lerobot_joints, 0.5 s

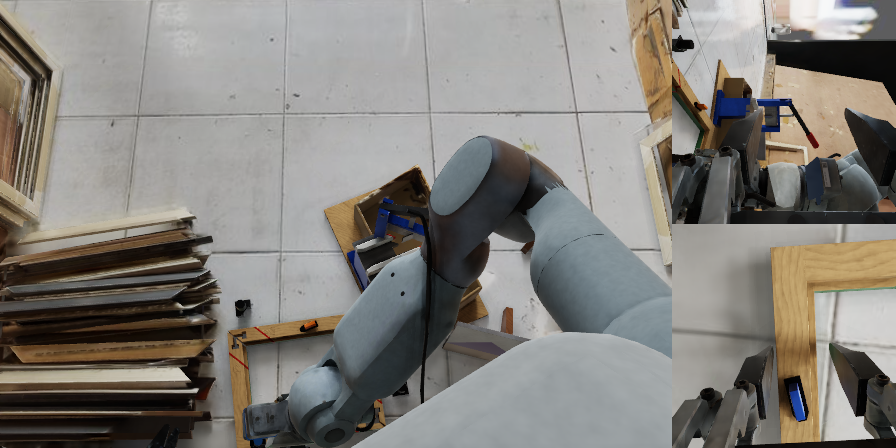R joints -9 78 -97 87 83 -26 31, 227 64 24, 10 25 -96, 93 -37 0, 43. L joints 87 -43 -3 -75 -98 22 62, 281 191 223, 62 -78 0, 0 0 100, 59. Camera 105 27 1190, 32 -18 -93, -50 -87 0
{"right_j1.pos": -9.4, "right_j2.pos": 78.1, "right_j3.pos": -97.3, "right_j4.pos": 87.3, "right_j5.pos": 83.4, "right_j6.pos": -26.1, "right_j7.pos": 31.1, "right_grip.pos": 42, "left_j1.pos": 87.5, "left_j2.pos": -43.3, "left_j3.pos": -3.2, "left_j4.pos": -75.1, "left_j5.pos": -97.8, "left_j6.pos": 21.6, "left_j7.pos": 62.1, "left_grip.pos": 59}

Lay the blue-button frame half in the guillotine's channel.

{"right_j1.pos": -9.9, "right_j2.pos": 78.5, "right_j3.pos": -97.5, "right_j4.pos": 86.3, "right_j5.pos": 82.9, "right_j6.pos": -25.4, "right_j7.pos": 30.5, "right_grip.pos": 0, "left_j1.pos": 87.5, "left_j2.pos": -43.3, "left_j3.pos": -3.2, "left_j4.pos": -75.1, "left_j5.pos": -97.8, "left_j6.pos": 21.6, "left_j7.pos": 62.1, "left_grip.pos": 59}
